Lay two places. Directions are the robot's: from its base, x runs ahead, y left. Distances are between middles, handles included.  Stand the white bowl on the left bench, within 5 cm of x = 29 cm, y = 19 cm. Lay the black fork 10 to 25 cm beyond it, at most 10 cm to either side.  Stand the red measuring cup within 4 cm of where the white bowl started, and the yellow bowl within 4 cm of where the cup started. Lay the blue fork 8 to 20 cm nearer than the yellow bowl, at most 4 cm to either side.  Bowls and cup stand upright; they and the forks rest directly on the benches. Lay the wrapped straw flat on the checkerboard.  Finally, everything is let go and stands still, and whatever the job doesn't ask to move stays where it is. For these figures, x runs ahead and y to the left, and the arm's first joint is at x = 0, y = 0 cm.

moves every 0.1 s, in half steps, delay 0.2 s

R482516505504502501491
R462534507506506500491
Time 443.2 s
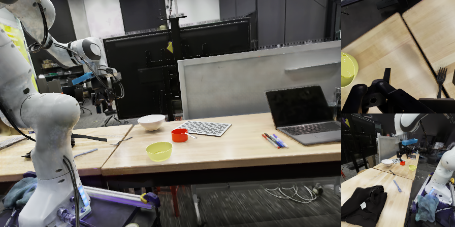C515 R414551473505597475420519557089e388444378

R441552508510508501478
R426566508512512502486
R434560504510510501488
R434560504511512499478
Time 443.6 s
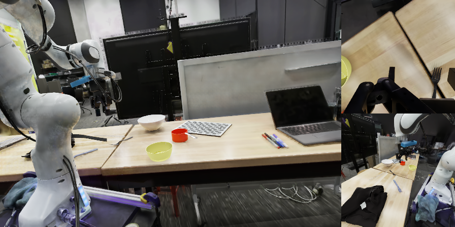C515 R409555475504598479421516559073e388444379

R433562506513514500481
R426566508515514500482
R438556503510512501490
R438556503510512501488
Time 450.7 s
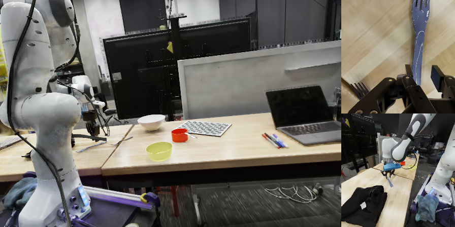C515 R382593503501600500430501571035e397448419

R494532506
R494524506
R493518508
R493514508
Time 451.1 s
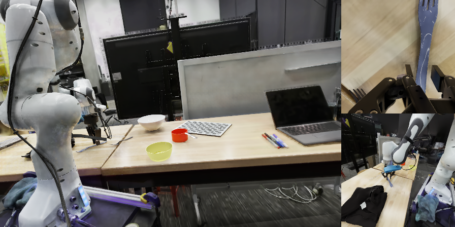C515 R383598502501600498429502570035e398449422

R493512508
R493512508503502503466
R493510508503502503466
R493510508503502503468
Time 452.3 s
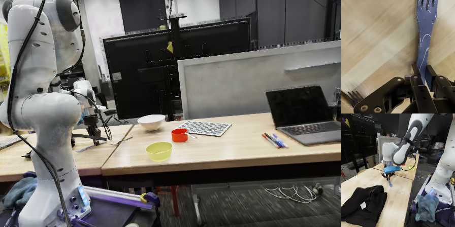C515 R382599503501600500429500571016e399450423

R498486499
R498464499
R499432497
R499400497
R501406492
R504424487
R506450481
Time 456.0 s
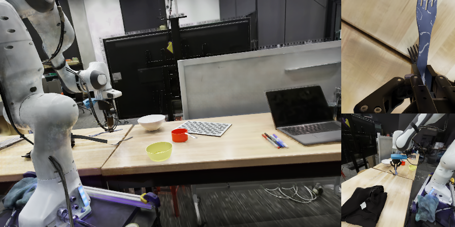C515 R411579493499600500456500590016e394443399

R577482457501526498490
R583482455501528498490
R572484460499524497490
R572486460499526497490
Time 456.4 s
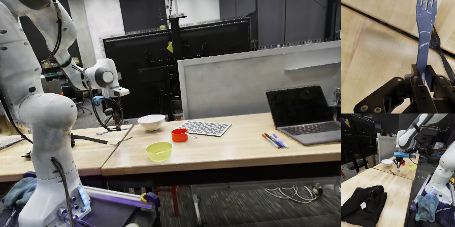C515 R423577489499600500467500594016e394443396

R576488459499526497490
R585490456499530497490
R573490460499526497490
R576492459499526497490
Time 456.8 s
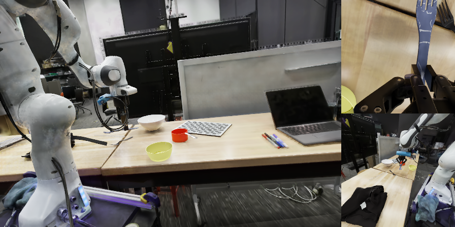C515 R434575484499600501479499598016e394443394

R578492458497526497490
R587494456497528497490
R575494463497524497490
R578494466497526497490
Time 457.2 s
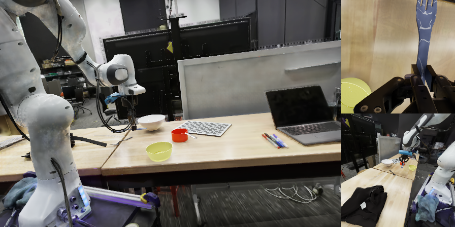C515 R445575479498600501491499600016e396443394

R584496468495528496490
R593496466495530496490
R581500471495526496490
R583502470494526498490
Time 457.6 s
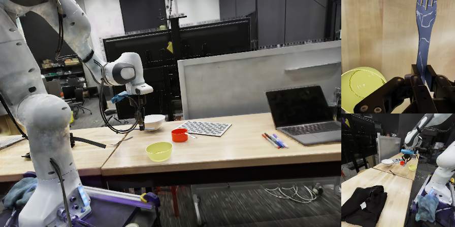C515 R454574474499600502502498600016e397443394

R585504470494526498490
R594502467494530498490
R582504472494526498490
R585504470494526500490
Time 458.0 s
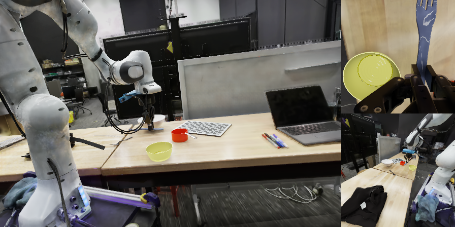C515 R467574469500600502516498599016e400443395

R587506469494526500490
R597506466494530500490
R583506470494526498490
R585514470494526500490
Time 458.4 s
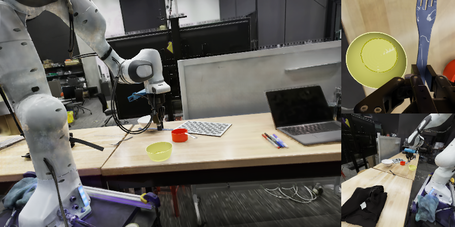C515 R477574465500600502527498596016e404443397

R585522470494526500490
R593528466494530500490
R581528471494526500490
R572546477494526498490
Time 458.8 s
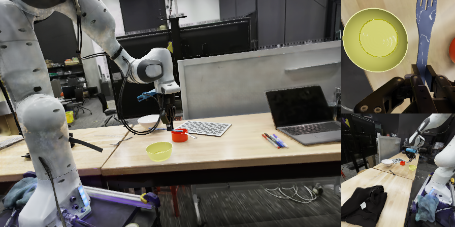C515 R490575460499600502540498591016e410444400

R564564483494528498490
R556566488494526498490
R542572492497524497490
R532570498497522497490
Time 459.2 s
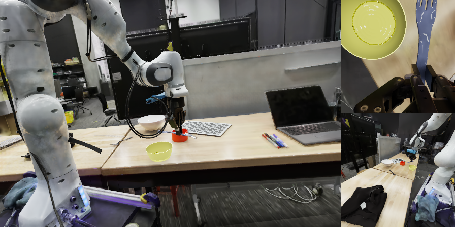C515 R499580456499600501551500586016e417446404

R523564501499520497490
R518544502499516497490
R516536503499510497490
R516530503499508496490
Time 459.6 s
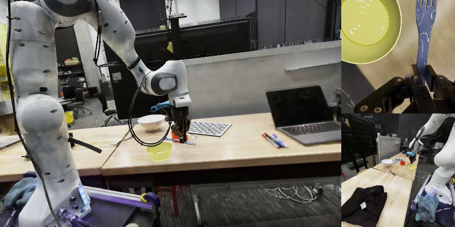C515 R501589455499600500558501581016e423449408

R514528502499506496490
R512530502499506497490
R512524502
R511522504
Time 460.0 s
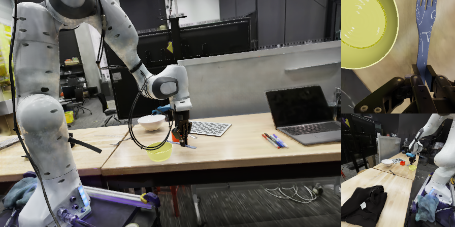C515 R502593455499600500560501580016e426451410

R511520504
R511520504
R511520504
R511518504
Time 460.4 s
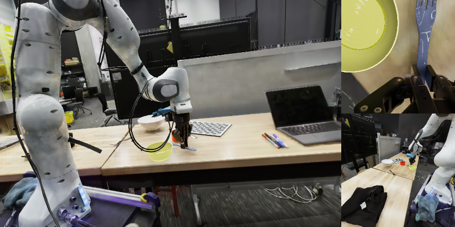C515 R502595455498600500561501580016e428452411

R511516504
R511514504499504496522
R510510503499504496522
R510508503499504496522
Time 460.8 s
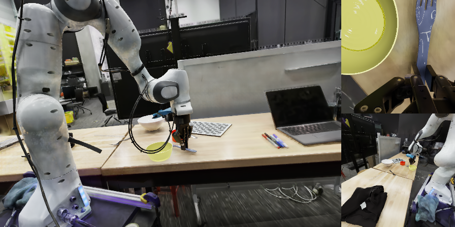C515 R502597455498600500561501579016e429452412

R510508503499504496515
R508508502499504497506
R506508502
R504506501
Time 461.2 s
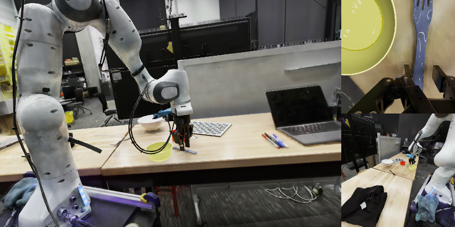C515 R503597455499600500561501579038e429453412

R504502501
hold
hold
hold
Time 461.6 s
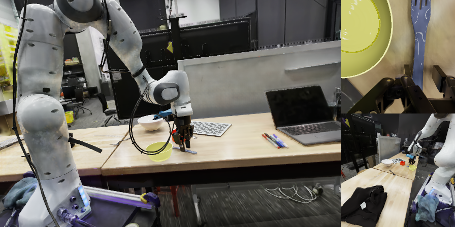C515 R503598456499600500563501578038e430453413

hold
hold
hold
hold
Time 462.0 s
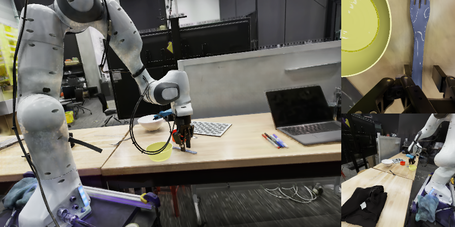C515 R504598456500600499562501578038e430453413

hold
R498474499
R498450499
R494416506506488500500
R485388514513476500500
R467384538520464498500
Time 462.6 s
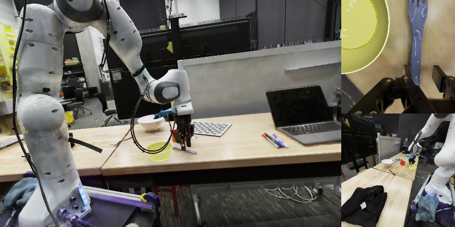C515 R504597456500600499562500578038e429453413

R449392561525456500500
R434420576525456502506
R426446581525456502506
R435466567520464502505
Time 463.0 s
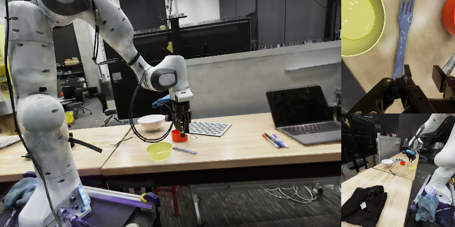C515 R504581463503600508549492587038e421448407

R436476568518464502500
R440480569521464500500
R448482563519466500500
R448482570520466498504
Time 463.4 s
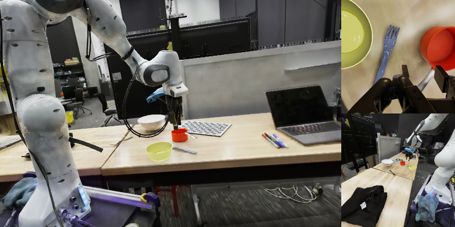C515 R496576474500599517533484593044e416447406

R451480575522464497500
R457480570520468496500
R457478575522468497500
R458478581522466497500
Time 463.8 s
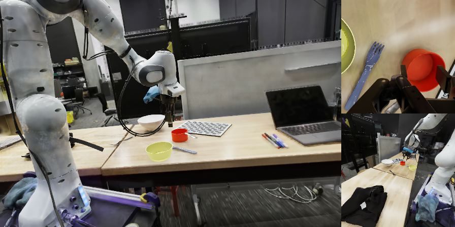C515 R490575483497597524519477596048e415447407

R462480574522468497500
R461482578522468497500
R461486584522466497500
R465490577520470496500
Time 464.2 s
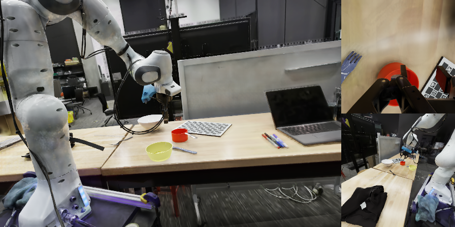C515 R483572494494595532503469595048e414447408

R463494583520468496500
R466496581520468498500
R468498580520468498500
R479500558515478499500
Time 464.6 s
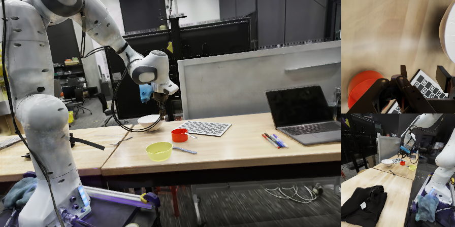C515 R477570504490592538489461591048e414447410

R484508550513482500500
R487514542510486501500
R485518541510486501500
R485518539510488501500
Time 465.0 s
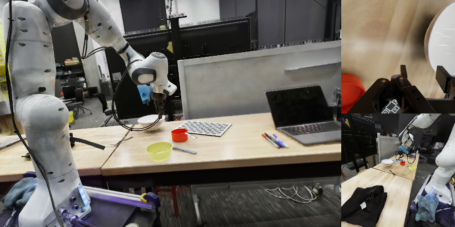C515 R473570514486589543476455586048e416448413

R488516536510490501500
R492512533508492501500
R493510529509494499500
R493510527509494499500
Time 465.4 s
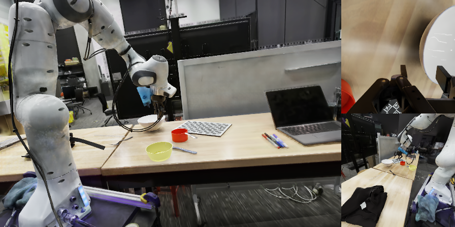C515 R471573518483588544472453584048e418450416

R493510527509494499500
R497508524509494499500
R498506520507496498500
R501504515507498498500
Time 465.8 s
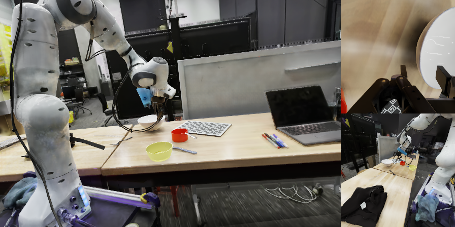C515 R470574520481587545469452582048e419451417

R502502513
R503500511
R501500511
R501500509
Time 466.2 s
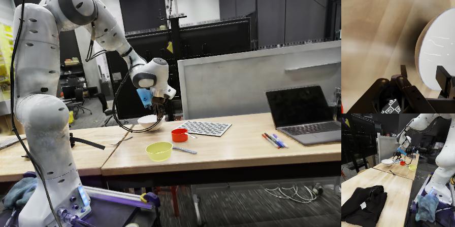C515 R469575521481587545468451581048e420451418

R501500504
hold
hold
R503500497
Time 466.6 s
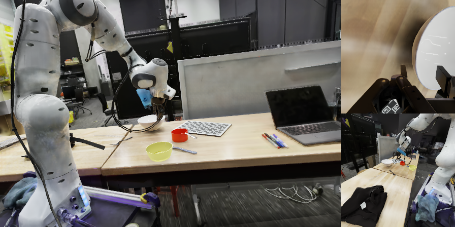C515 R469575523482586547468449580048e420451418

hold
hold
hold
hold
